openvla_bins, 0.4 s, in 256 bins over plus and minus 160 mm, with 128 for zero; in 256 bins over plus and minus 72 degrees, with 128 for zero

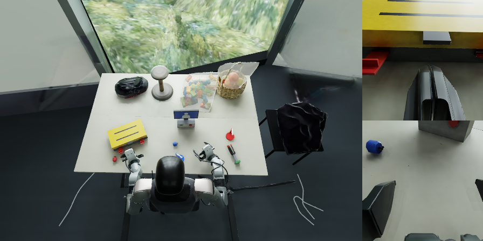R 116 170 1216, -54 -50 67, 82 -50 28, 83. L -317 179 1211, -36 -62 70, 92 -36 17, 0. Camera 1193, 0 -47 -88

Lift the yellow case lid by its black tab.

128 128 128 128 128 128 255 129 129 130 128 128 128 0
